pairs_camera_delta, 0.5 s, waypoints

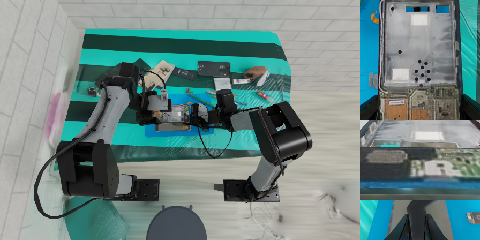R 25 4 822, -94 13 32, -2 -95 31, 15. L -83 -26 751, 48 26 84, 4 95 -32, 73. Camera 824, 1 -30 -95

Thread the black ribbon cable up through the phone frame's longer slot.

R: rotation rx=+0.4 ry=+0.3 rz=-0.6 grip=-3 | L: position x=+0 y=-3 z=+3 rotation rx=+0.6 ry=+0.0 rz=-0.2 grip=-13
